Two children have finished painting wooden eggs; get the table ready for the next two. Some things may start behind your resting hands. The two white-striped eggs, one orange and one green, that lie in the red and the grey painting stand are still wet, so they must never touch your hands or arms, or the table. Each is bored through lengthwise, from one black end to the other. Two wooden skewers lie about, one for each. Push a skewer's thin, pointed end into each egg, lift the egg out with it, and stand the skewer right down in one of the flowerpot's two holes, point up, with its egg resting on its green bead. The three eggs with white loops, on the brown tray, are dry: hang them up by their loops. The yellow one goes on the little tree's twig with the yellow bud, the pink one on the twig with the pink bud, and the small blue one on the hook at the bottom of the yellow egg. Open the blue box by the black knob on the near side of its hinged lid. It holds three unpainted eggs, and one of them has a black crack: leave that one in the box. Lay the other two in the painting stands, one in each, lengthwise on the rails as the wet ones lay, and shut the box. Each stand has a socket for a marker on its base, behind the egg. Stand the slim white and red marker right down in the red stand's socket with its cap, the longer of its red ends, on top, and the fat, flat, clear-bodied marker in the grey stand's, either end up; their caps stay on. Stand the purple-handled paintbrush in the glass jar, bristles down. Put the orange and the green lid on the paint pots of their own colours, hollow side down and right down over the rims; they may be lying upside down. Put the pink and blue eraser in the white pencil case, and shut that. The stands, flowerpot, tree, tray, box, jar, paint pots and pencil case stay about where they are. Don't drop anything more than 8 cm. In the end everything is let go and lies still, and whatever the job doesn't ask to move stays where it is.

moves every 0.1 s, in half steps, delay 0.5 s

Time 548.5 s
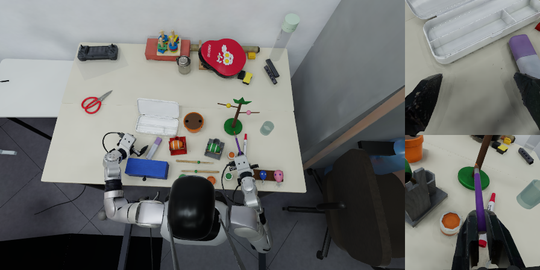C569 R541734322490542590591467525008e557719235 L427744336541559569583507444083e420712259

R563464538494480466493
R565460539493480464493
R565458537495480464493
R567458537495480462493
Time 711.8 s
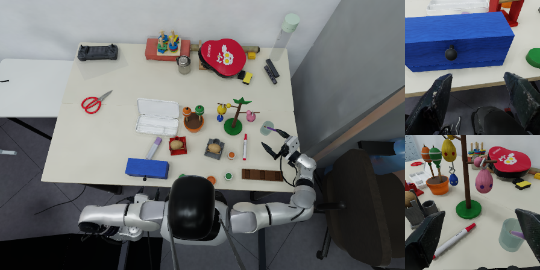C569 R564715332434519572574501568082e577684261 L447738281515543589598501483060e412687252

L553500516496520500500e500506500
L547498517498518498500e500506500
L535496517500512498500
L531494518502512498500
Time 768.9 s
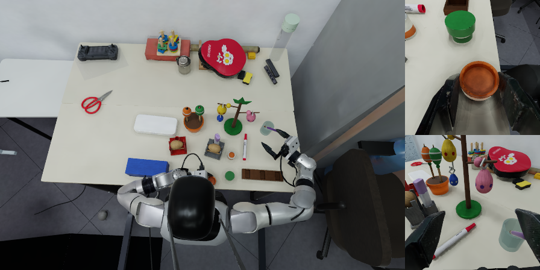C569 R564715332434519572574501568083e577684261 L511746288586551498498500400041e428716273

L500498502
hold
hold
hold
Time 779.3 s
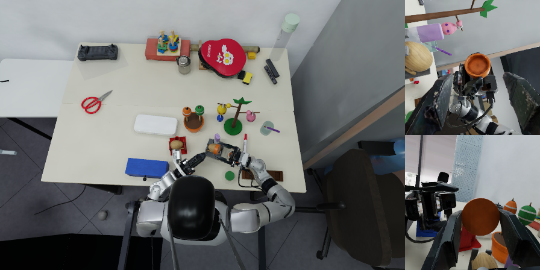C569 R509709314408473529535477591041e571705263 L500710311580479556490403478058e443729244

R523530506486494471490 L416504524512504523500
R527532506486494469490 L414506524510506525500
R525528506488496473490 L424504524506504524500
R522528504488498475490 L422500528504504522500
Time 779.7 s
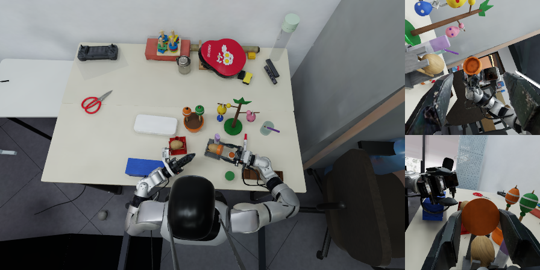C569 R513713315404489527529477593041e573700264 L489711312585483551501406467058e433724246

R522530504490496473490 L416498530500506526500e469460542
R524530504490496471490 L410498535500504528500e471456548
R524532504490496469490 L408494533496502528500
R526532504488496469490 L406490535496498530500
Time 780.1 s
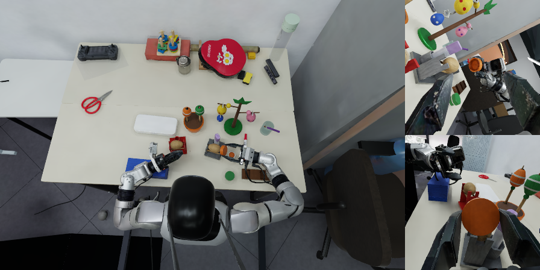C569 R517718316403508523521479595041e575695264 L477712314589492544512409461058e425718251

R526532504488496469490 L410486537496498530500
R532536506487498465490 L440492524497496520500
R538540505485498459490 L465496515499494510500
R541542507485496455490 L482494507
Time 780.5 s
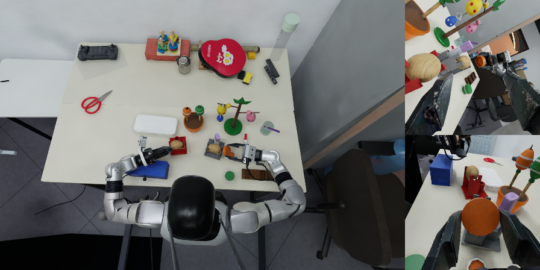C569 R521723316405524520516481597041e575692265 L465713318592505538522411460058e420711259

R543544507483496455490 L484490507502496502500
R530532504488498469490 L486490507502496502500e494482496
R526530504490500473490 L487488509504494504500e494482496
R524526502490500475490 L493486509506496500500
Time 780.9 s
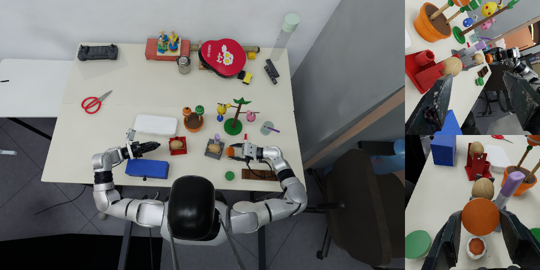C569 R526728317411543515510485598041e575689267 L455712322591520536534414462058e416701265

R527524506492498473490 L494492504
R518518505493500480490 L494494502
R516516505495500484490 L496496502
R514514503495500484490
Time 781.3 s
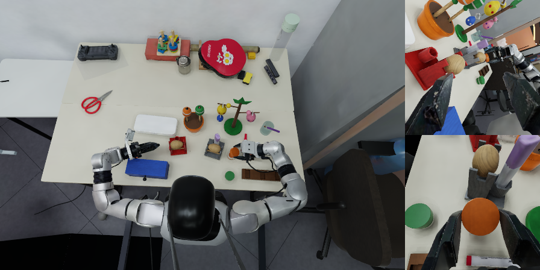C569 R531734317422562509504490599041e575687270 L453712322591521536535414463058e415701265

R516512505495498484490
R516512505495500482490
R516514505495500482490
R514512505495500484490
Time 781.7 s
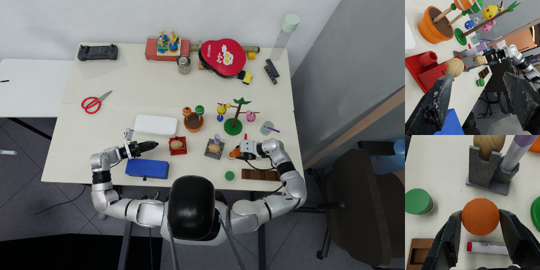C569 R535738318431572505502494600041e574686271 L453711323590520538535414462058e415700264

R508506503497500492490
R506502504
R504498504
R504498504
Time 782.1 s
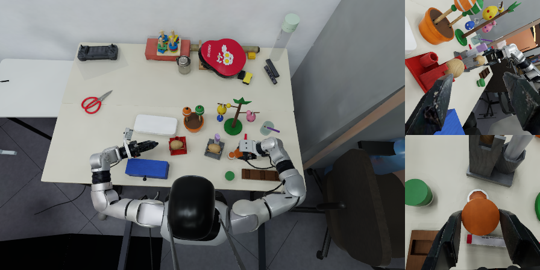C569 R537740318437578502500497600041e574686273 L453711323590520538535415461058e415699264

R504498504
R504498504
R504498504
R502498504
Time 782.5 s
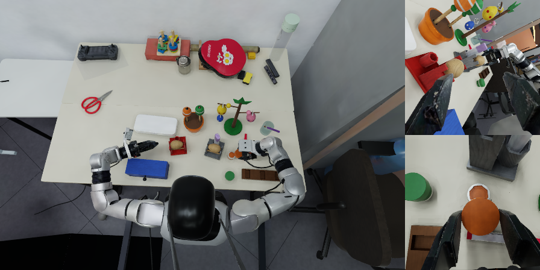C569 R538741318441581501499499600041e573686273 L453711323590520538535415462058e415699264

R502498502
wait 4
R494502500
R488504501500500498490
R484504499
R480506497
R480506497
R480504499498498498490
R480504499
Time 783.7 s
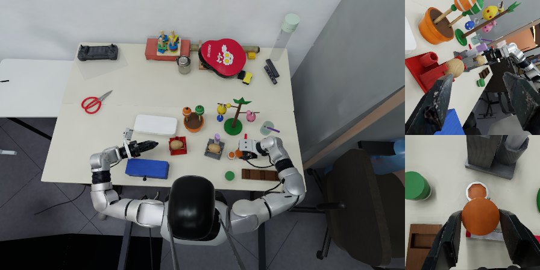C569 R539741318442581501501499600041e573686274 L453711323590520538535415462058e415699264

R480504499
R480506497
R480504499
R486508499
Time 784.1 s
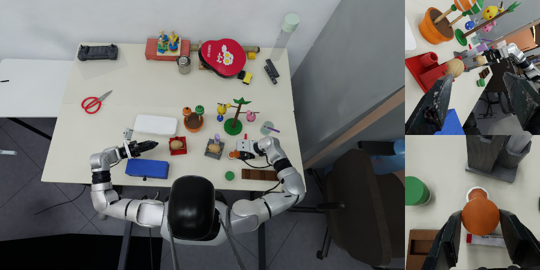C569 R536742318442582501501499600041e573686274 L453711323590520538535415462058e415699264

R490512499
R494514498
R496518498
R496516498
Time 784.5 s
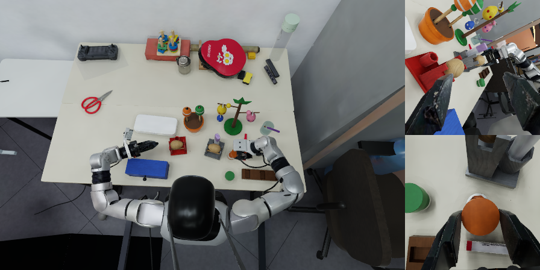C569 R533742318443582500500500600041e573686275 L453711323590520538535415462058e415699264

R496512498
R492508499
R486506499
R486504497
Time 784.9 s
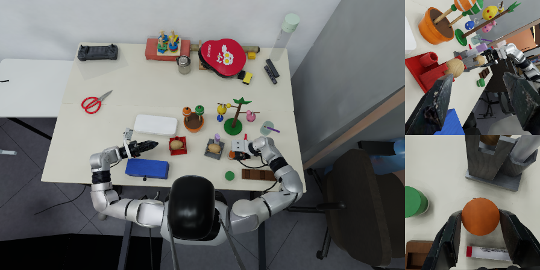C569 R532744318443582500500500600041e572687275 L453711323590520538535415462058e415699264

R488502497
R488504499
R492506501
R494508500
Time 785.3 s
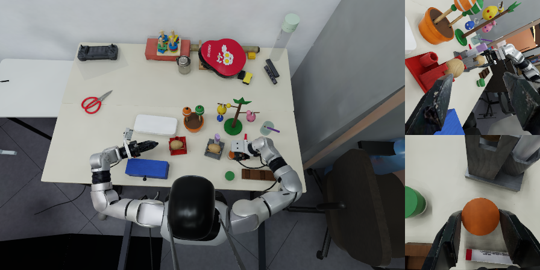C569 R532745318443582500500499600041e572688276 L453711323590520538535415462058e415699264

R500510500
R498508498500498500516
R498506498500498500516
R496504498500498500514
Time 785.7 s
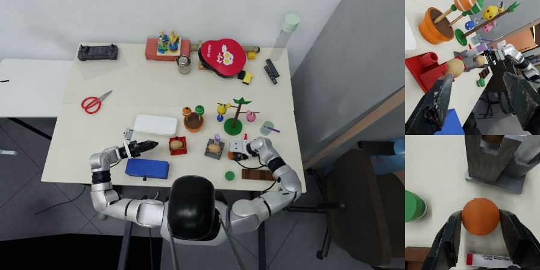C569 R530746318443582500500500600041e572688276 L453711323590520538535415462058e415699264

R496502498
R496502498
R496502498
hold
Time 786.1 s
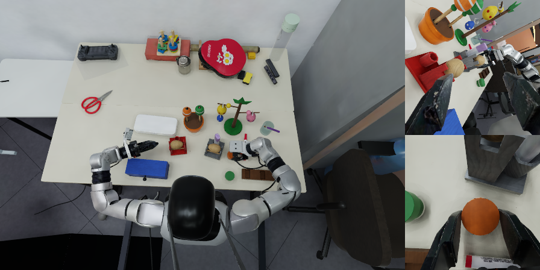C569 R531747318444583500500500600054e571689276 L453711323590520538535415462058e415699264

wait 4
R508482499
R516464499
R522448498
R520440503
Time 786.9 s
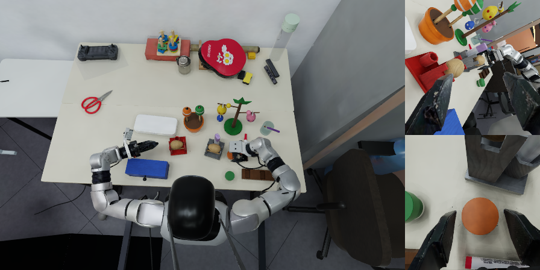C569 R530747318443582500499500600056e571688276 L453711323590520538535415462058e415699264

R514460503508488495495
R510480503513476487495
R510496503519466481490
R514500503520464478493
R514502501520462476490
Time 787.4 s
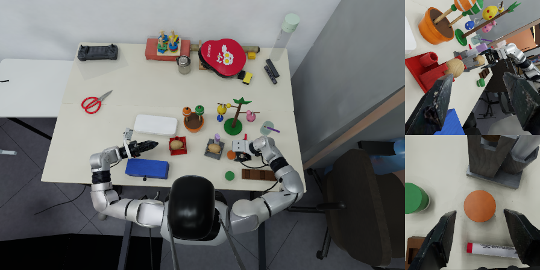C569 R534742318445583500499500600056e572686275 L453711323590520538535415462058e415699264

R514502503520464476493
R514502503518464477490
R514502503518462477493
R512502503518462477500
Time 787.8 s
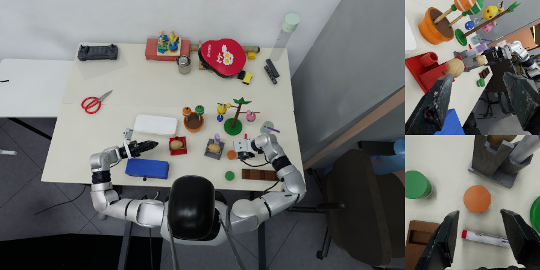C569 R536739318450587499486493599047e573684275 L453711323590520538535415462058e415699264

R514502503520462476500
R512502503520462476500
R514500505520462478500
R514500505520464476500
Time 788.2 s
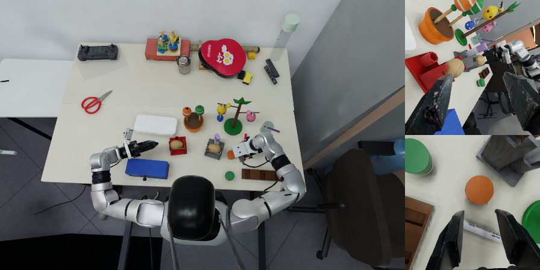C569 R539740319463593500463485592035e572683276 L453711323590520538535415462058e415699264

R516500505520464476500
R514500505520464476500
R514500505520464476500
R514500505520464476500
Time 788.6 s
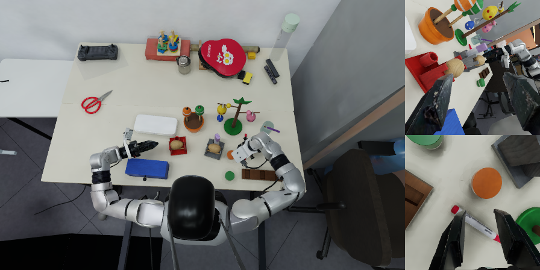C569 R542740320475597504441482579033e572682276 L453711323590520538535415462058e415699264

R515500507520464476500
R515500507520462476500
R515500507520462476500
R517498507520464476500
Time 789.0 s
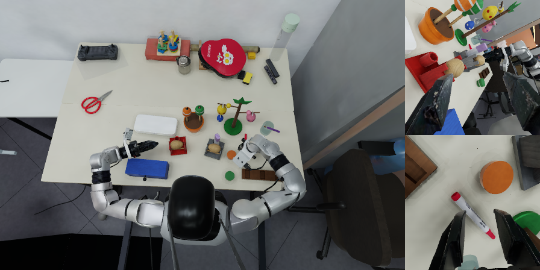C569 R544741321486598511423482562033e572681276 L453711323590520538535415462058e415699264

R516500505520464476500
R514500505518464477500
R514500505518462477500
R510500503513476485500
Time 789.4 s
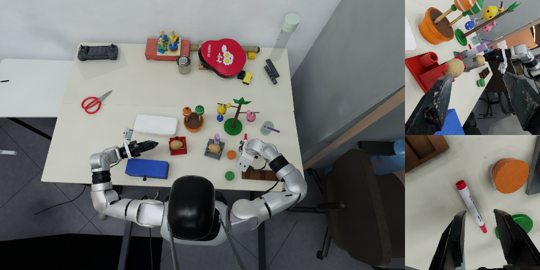C569 R547741322496598521410487541033e573681275 L453711323590520538535415462058e415699264

R508500501507490491500
hold
R502498504
R502498504
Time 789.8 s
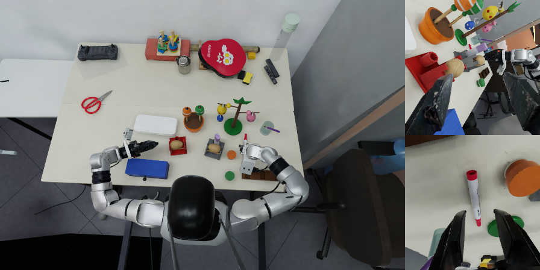C569 R549741324503594533401497516033e574680273 L453711323590520538535415462058e415699264

R502498504
hold
hold
hold
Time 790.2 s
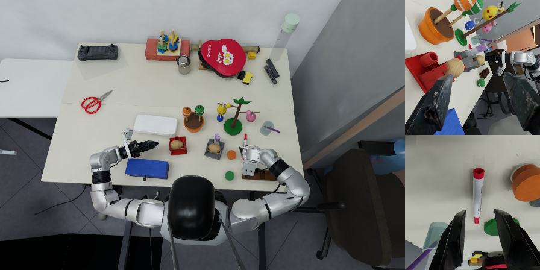C569 R549741323504594535401500511033e574679273 L453711323590520538535415462058e415699264

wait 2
R500516506500500500491
R501534514500500500491
R503546518500500500495
R507550518
R509540513
R505530510
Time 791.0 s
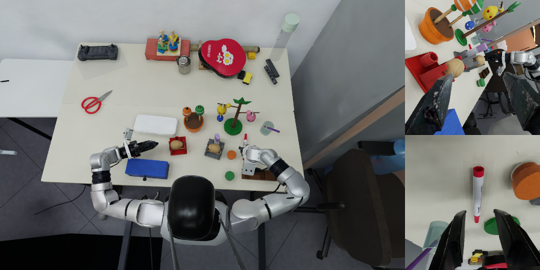C569 R549741324504593536401500511031e574680273 L453711323590520538535415462058e415699264

R504518506
R502514502
R502508500500500500476
R500506500500500500476
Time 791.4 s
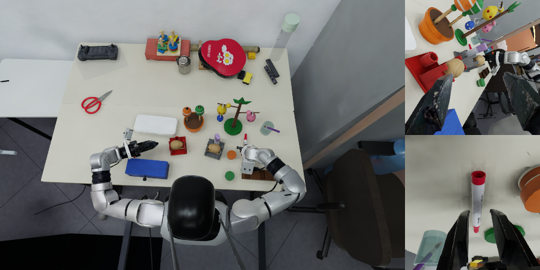C569 R549748327504593536401500511025e573684275 L453711323590520538535415462058e415699264

R500502500498500500488
R500502498498500500488
R500502498498500500488
R498488496
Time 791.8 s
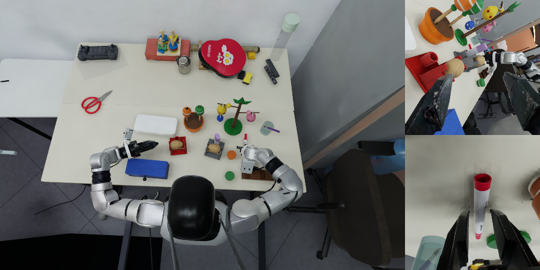C569 R550751328504593536401500512019e572686276 L453711323590520538535415462058e415699264

R500472496
R498460496
R494454498
R494468500
